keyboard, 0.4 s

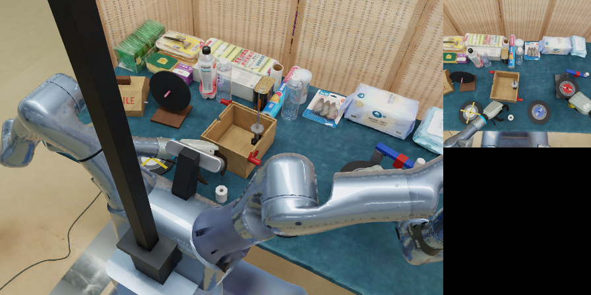R 354 829 525, -15 99 -4, -24 0 97, 35, tips -19 95 118, -36 123 141, -40 79 99, -55 78 85, -68 79 71. L -23 897 658, 43 71 -56, 80 0 60, 51, tips -4 91 127, 12 130 149, 17 79 86, 33 80 75, 51 81 70. Camera 963, 0 76 65, 100 0 0

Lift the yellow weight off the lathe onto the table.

R> a13 f89 s23 x11 L> z7
